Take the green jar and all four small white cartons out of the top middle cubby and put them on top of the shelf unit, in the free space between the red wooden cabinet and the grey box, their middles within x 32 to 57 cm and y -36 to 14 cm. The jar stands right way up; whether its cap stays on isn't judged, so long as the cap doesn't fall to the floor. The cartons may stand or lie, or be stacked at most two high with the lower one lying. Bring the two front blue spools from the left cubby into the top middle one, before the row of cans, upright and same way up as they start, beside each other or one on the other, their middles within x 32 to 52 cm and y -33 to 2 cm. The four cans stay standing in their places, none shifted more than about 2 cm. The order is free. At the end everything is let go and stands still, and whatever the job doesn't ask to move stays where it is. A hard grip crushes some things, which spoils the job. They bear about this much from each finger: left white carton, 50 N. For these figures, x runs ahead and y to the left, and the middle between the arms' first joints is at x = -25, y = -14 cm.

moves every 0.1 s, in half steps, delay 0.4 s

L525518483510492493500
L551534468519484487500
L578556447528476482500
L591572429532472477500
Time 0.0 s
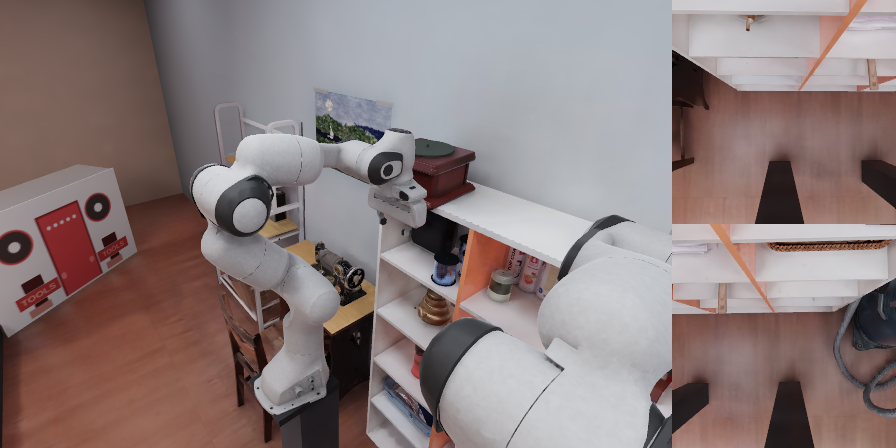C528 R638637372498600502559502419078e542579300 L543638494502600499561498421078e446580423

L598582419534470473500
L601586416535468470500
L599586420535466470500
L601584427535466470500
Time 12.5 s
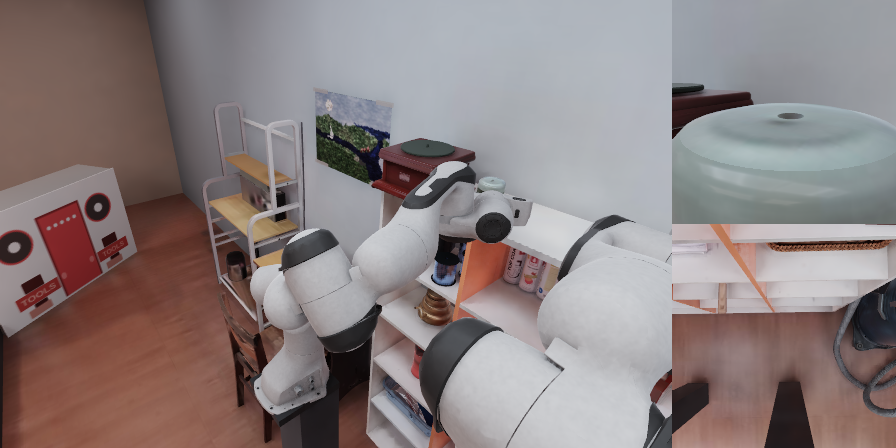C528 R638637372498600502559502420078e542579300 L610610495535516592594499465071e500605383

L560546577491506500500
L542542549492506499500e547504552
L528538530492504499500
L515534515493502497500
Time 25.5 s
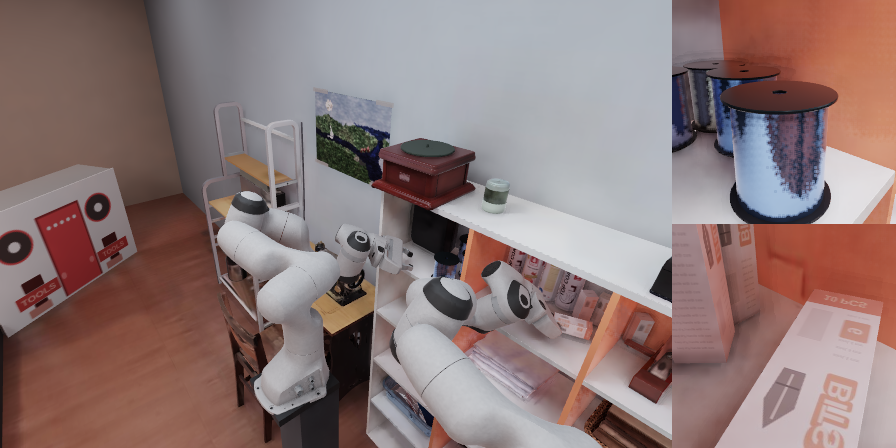C528 R671707471578562490487500401037e549643400 L572697541593534483482499402078e428642510

R505488502500500491500
R499494502501500494500
R497500503
R497502503
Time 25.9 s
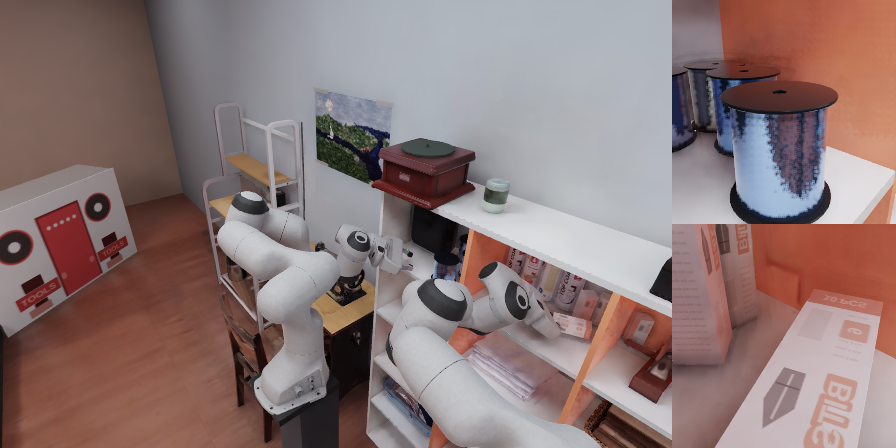C528 R670706470580560490488500401037e546644400 L572697541593534483482499402078e428642510

hold
hold
hold
hold
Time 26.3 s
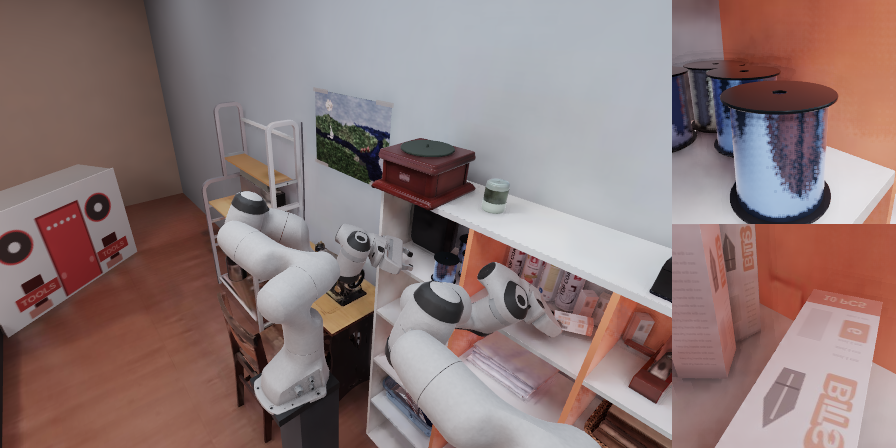C528 R671705470582557490489499401037e545646400 L572697541593534483482499402078e428642510

hold
hold
hold
R471486481500500504500
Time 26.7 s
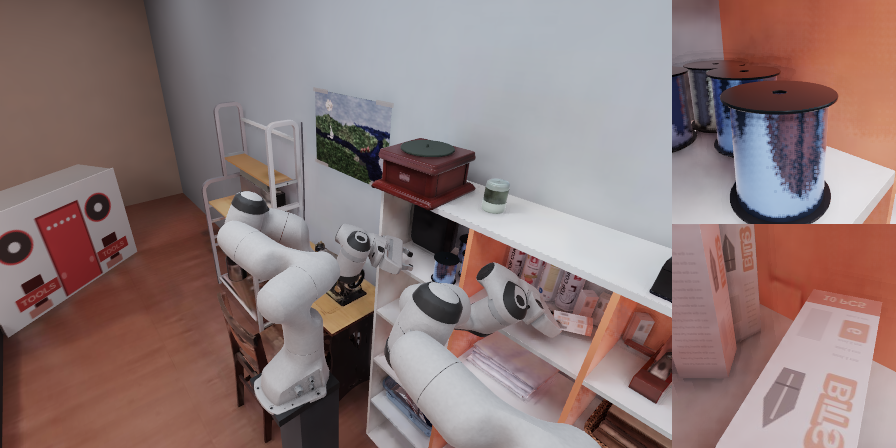C528 R670705470582556490488500401037e545646399 L572697541593534483482499402078e428642510

R445470462499498506500
R409450439500494509500
R379436422501492512500
R357430408499490517500
R350430395497490521500
R349432391496488523500
R353436388496488523500
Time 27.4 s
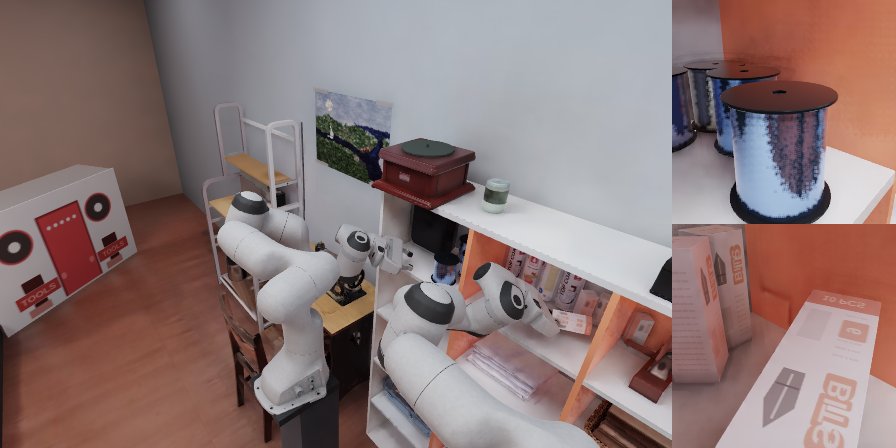C528 R666700467583554491488501401037e538644396 L572697541593534483482499402078e428642510

R364432389496486524500
R374426389494484524500
R398410395494482524500
R417398402493480521500
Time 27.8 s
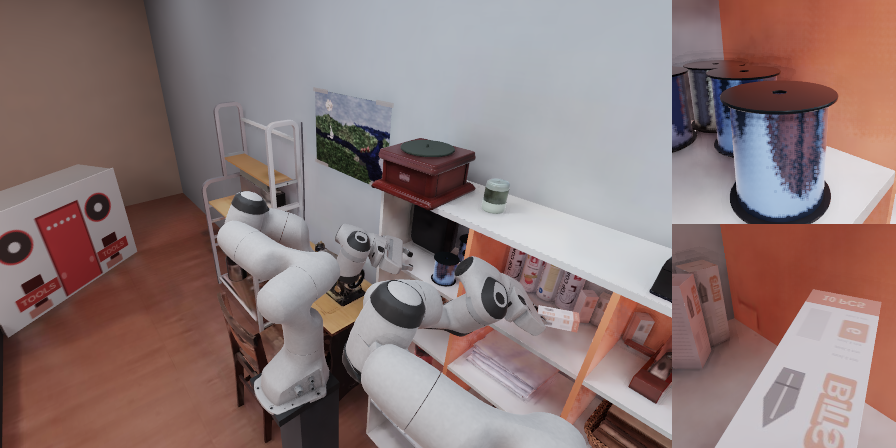C528 R645687455583556494492502400037e520633382 L572697541593534483482499402078e428642510

R451386414491476520500
R477378424490474517500
R503374435489472515500
R518372445487472514500
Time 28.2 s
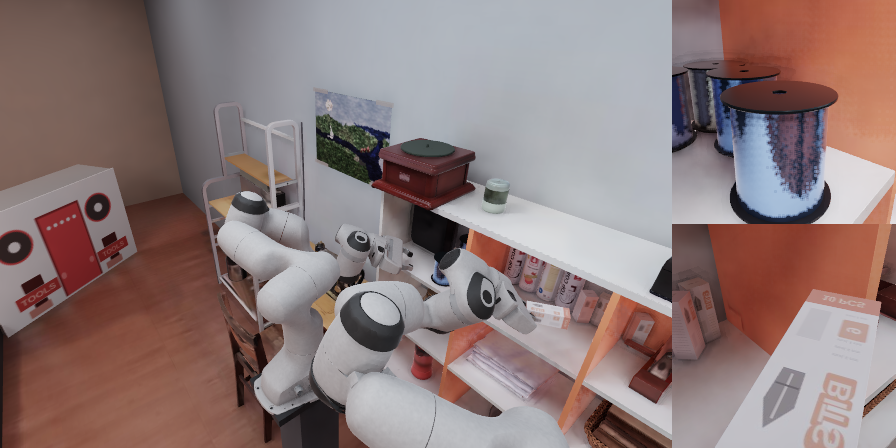C528 R628671442581559500498503400037e506622360 L572697541593534483482499402078e428642510

R528372453488470512500
R532374462488470512500
R554386482489468510500
R575400505487466510500
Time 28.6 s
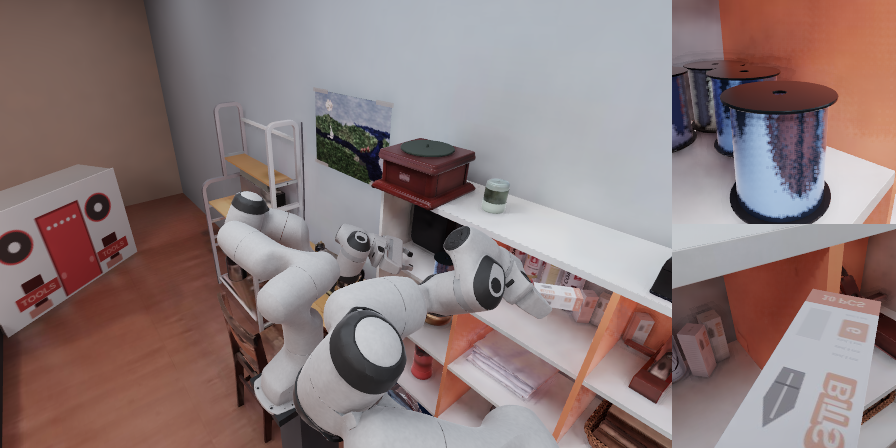C528 R624647431579561510509504400037e503613342 L572697541593534483482499402078e428642510

R604444547487468510500
R631480580489470510500
R652522605490472509500
R664544617491476509500
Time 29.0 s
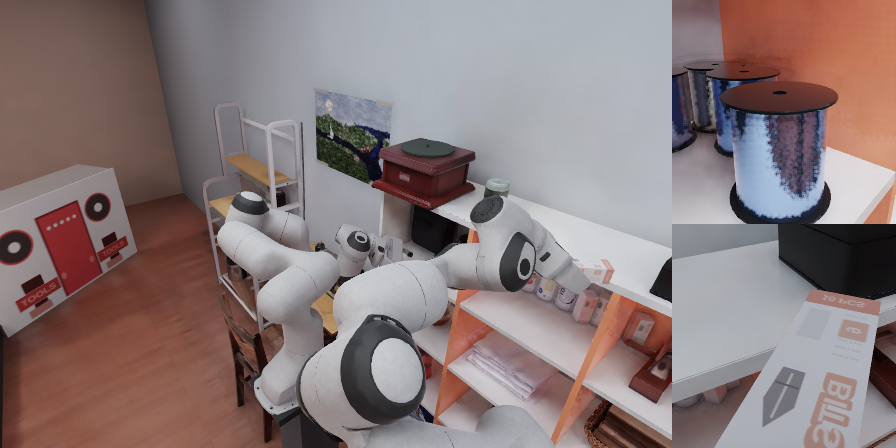C528 R629623424577561519521504402037e506604334 L572697541593534483482499402078e428642510

R646554609493478510500
R623552597496482509500
R594546579497484507500
R575542567498486505500
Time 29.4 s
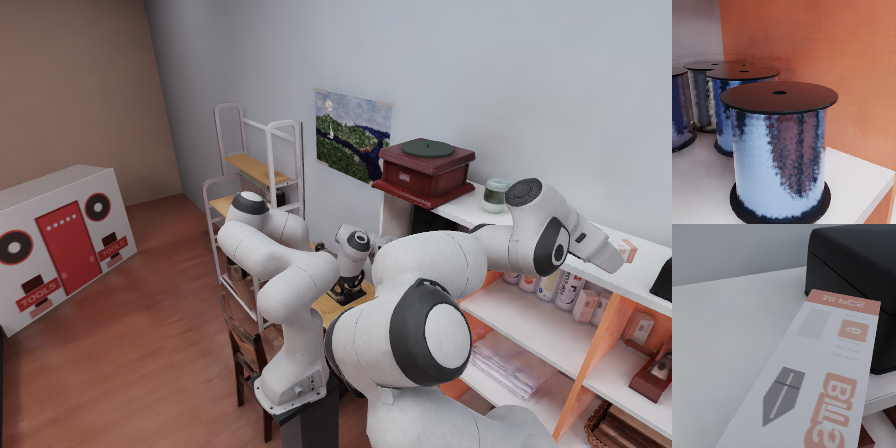C528 R644618430575562525531501405037e519593341 L572697541593534483482499402078e428642510

R551536551496488505500
R535532540497490503500
R521528531498492504500
R516528527499492502500
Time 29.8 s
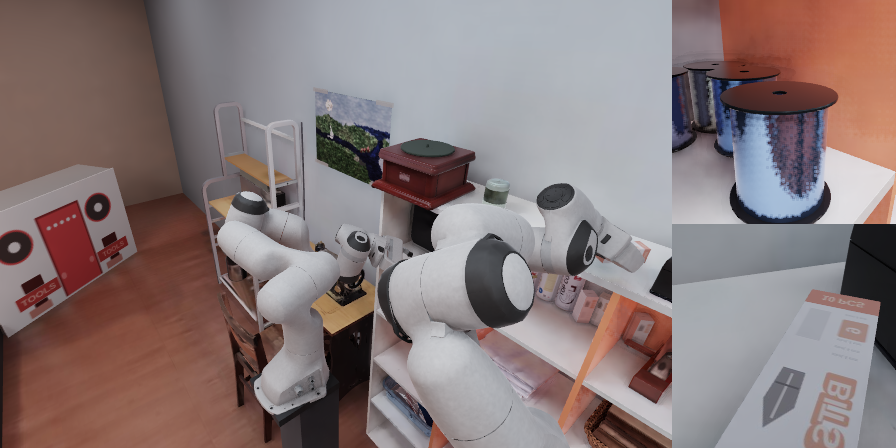C528 R663626441572564528535501406037e538584354 L572697541593534483482499402078e428642510

R512520523498492504500
R511512520500494504500
R508506517500494504500
R508502517501494503500
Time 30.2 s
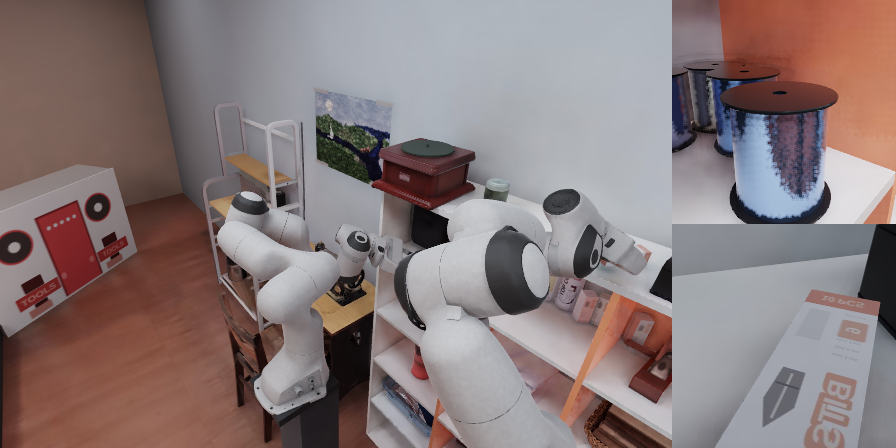C528 R668630445571564528537500407037e545583358 L572697541593534483482499402078e428642510

R508502517500494504500
R508502517500494504500e535482490
R507504514500494504500
R505502509502496505500
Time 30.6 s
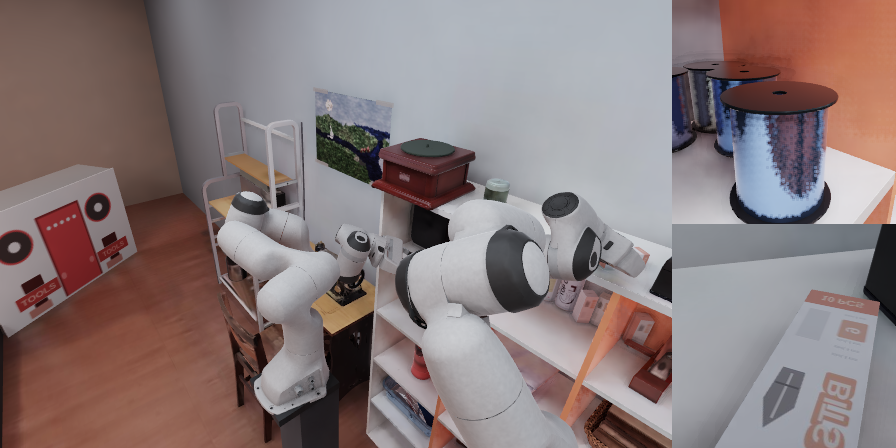C528 R668632446571564528537499407037e546584360 L572697541593534483482499402078e428642510

R502502505
hold
hold
hold
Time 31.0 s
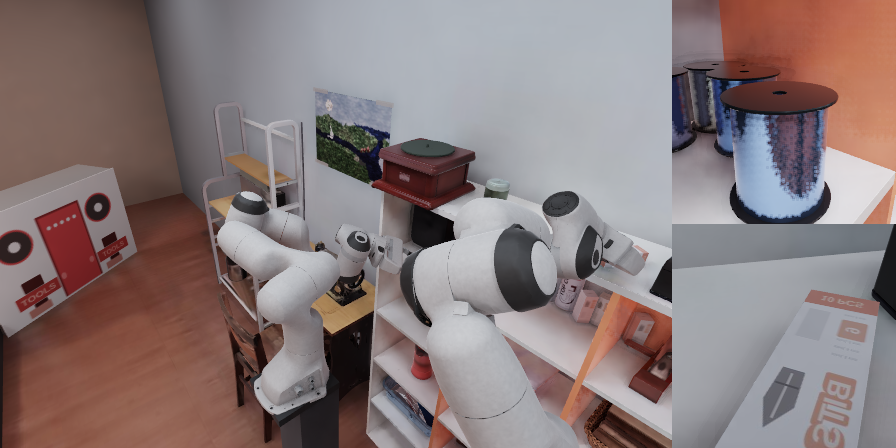C528 R669632447571565529539499408037e548583359 L572697541593534483482499402078e428642510

hold
hold
hold
hold
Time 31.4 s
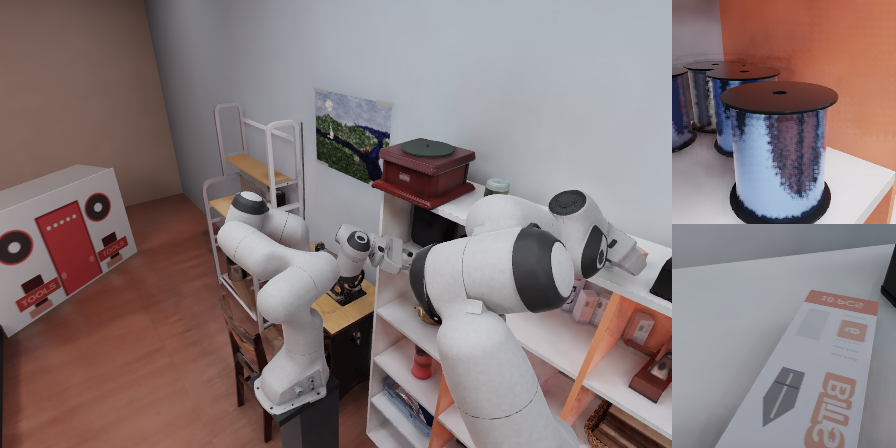C528 R669632448569566531540501408036e551581358 L572697541593534483482499402078e428642510

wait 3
R500500496
R500500496
R500500496
R500500496
R500502496
R502502496
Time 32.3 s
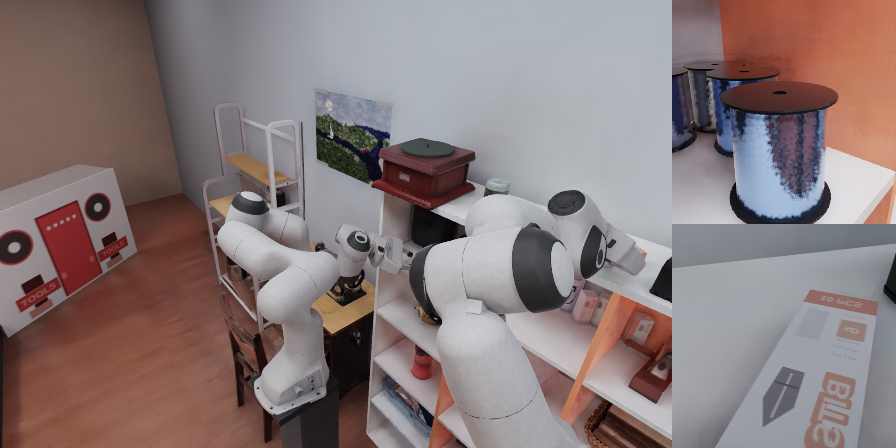C528 R669632448569566531540501408036e551581358 L572697541593534483482499402078e428642510

R502502496
hold
hold
hold
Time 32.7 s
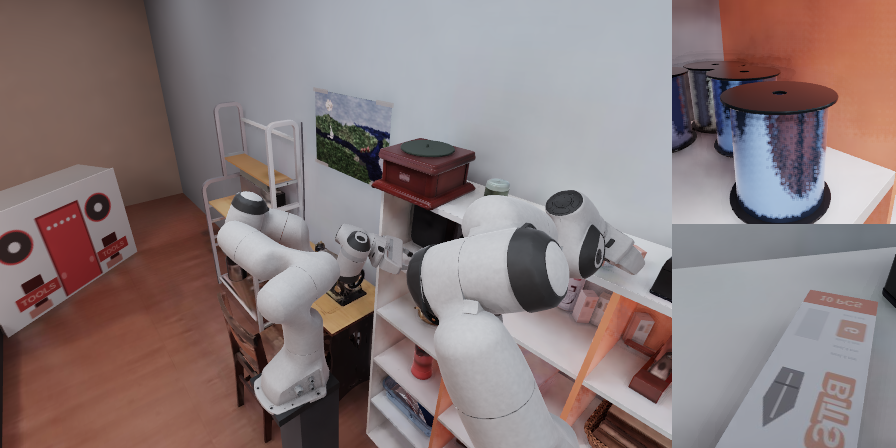C528 R669632448569565530540500408036e550581358 L572697541593534483482499402078e428642510

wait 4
R500500500500500500519
R500500500500500500519
R500500500500500500511
hold
hold
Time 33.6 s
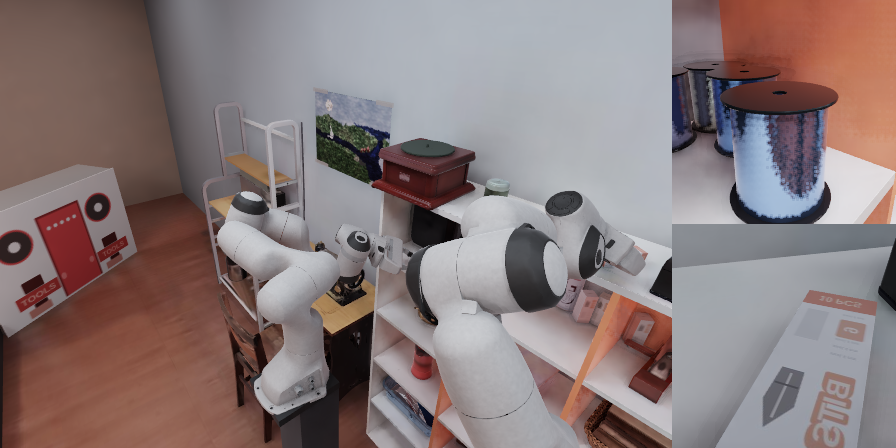C528 R669633448570565530539500408040e550582358 L572697541593534483482499402078e428642510

hold
hold
hold
R468488483501496503500
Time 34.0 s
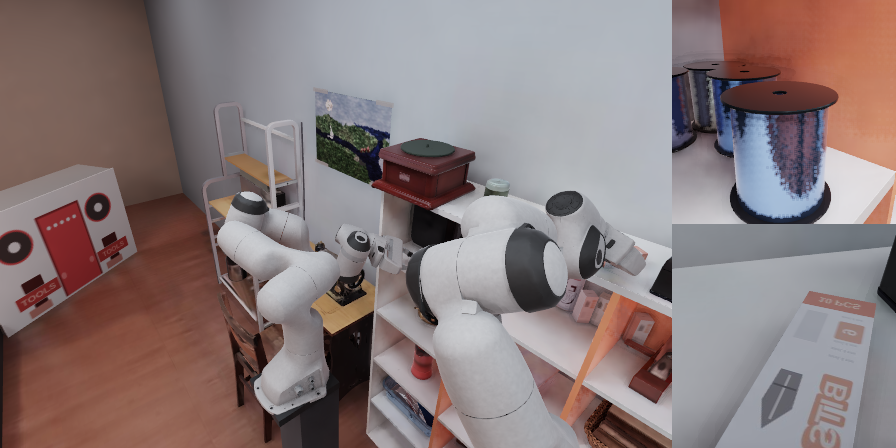C528 R669632447570565530539500408053e549582358 L572697541593534483482499402078e428642510

R439476466503494503500
R406472451505488509500
R384478441506482516500
R372498438505472518500
R370516438503464519500
R376552444490456507500
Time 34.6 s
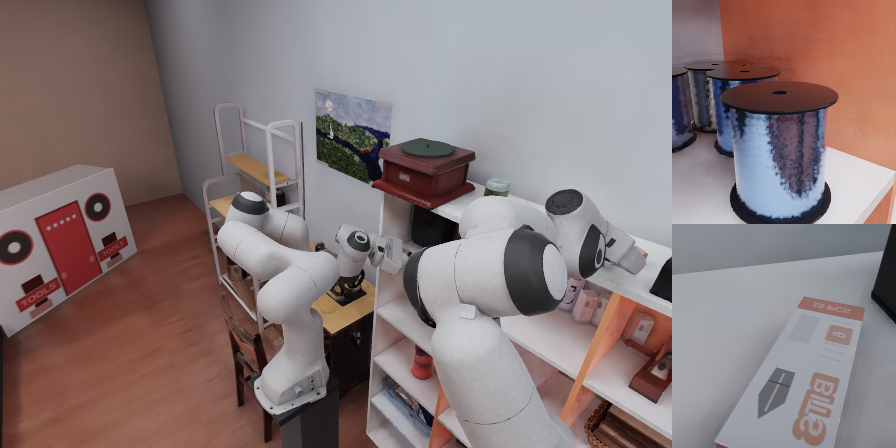C528 R666629445569565531540501408053e547581354 L572697541593534483482499402078e428642510

R383580454482450496500
R409604473472450479500
R432616485466452467500
R456622496462456459500
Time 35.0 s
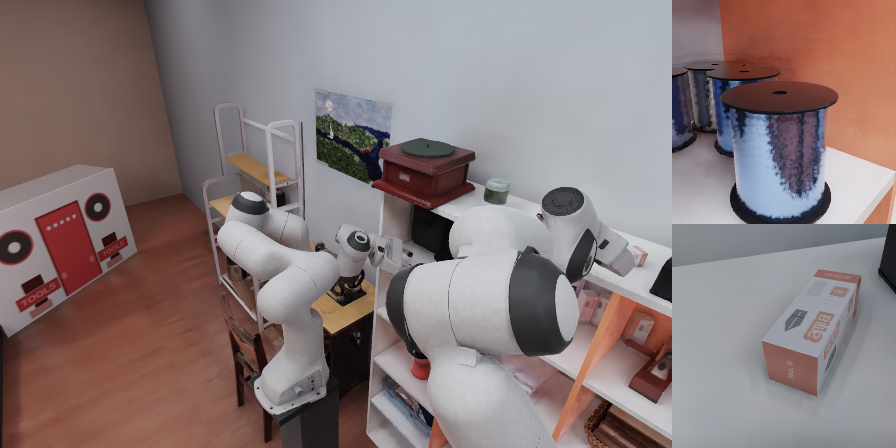C528 R649625438560568542551508414053e540578337 L572697541593534483482499402078e428642510

R467622505458458453500
R475622511457460450500
R483620514456460447500
R486616516456460447500
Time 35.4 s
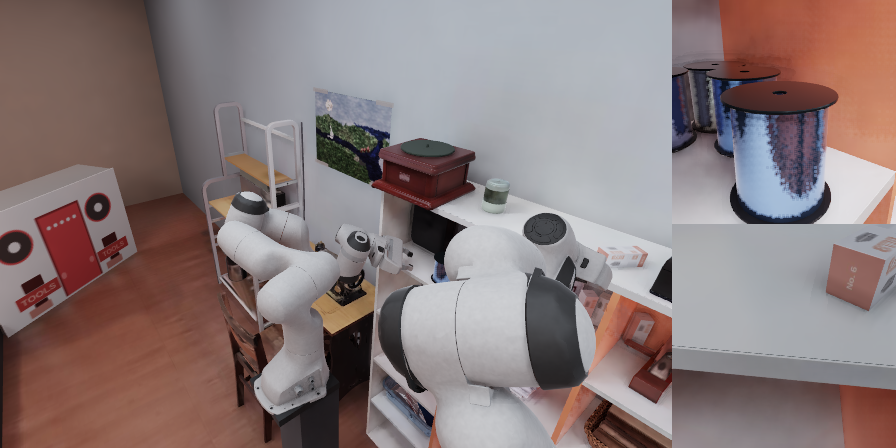C528 R635637435556567549569494428053e537578328 L572697541593534483482499402078e428642510

R487610514456460447500
R494604519454462446500
R498598523453464444500
R519592537451468443500
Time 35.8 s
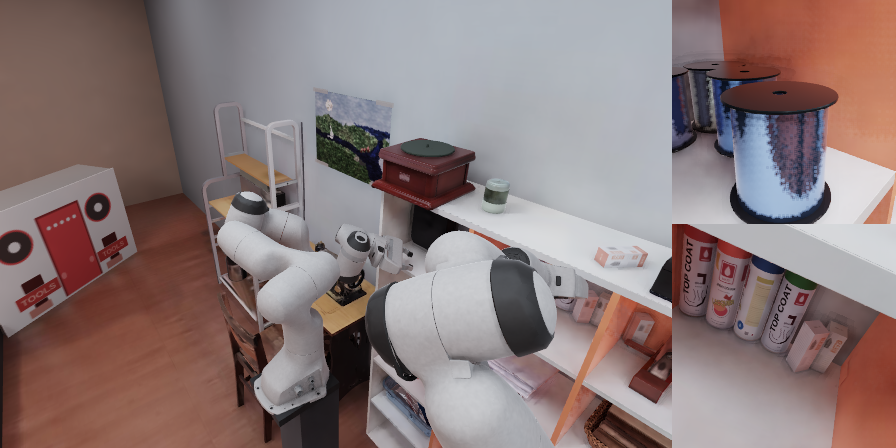C528 R630653438563561549576464446053e533582338 L572697541593534483482499402078e428642510

R535586553449472442500
R568570579446480445500
R591556600445486447500
R615542615447492452500
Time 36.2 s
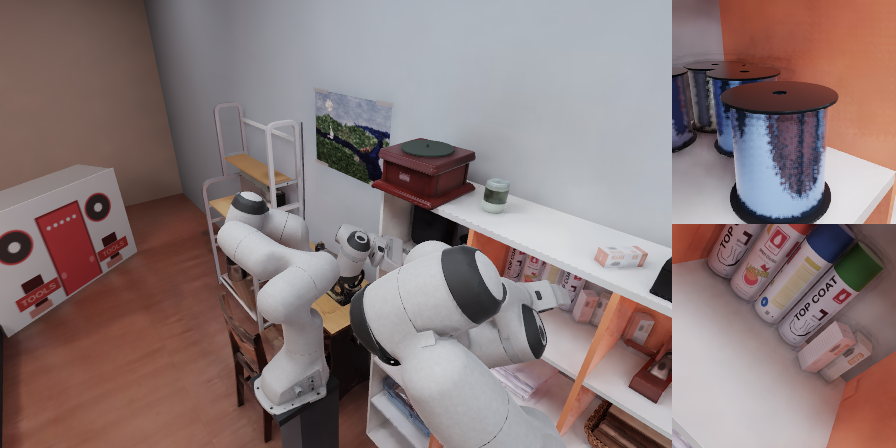C528 R629669440568555549572438470053e528591355 L572697541593534483482499402078e428642510

R629534628447498457500
R624526625453500464500
R613522620457500468500
R593516610462498472500
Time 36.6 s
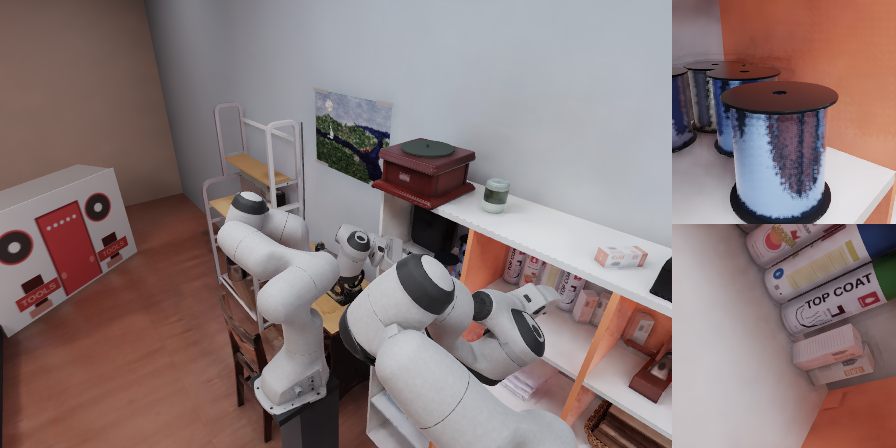C528 R638681447577549541556417494053e524609373 L572697541593534483482499402078e428642510

R580514601465498476500
R548506578476496485500
R522500558484494491500
R501494542491494496500
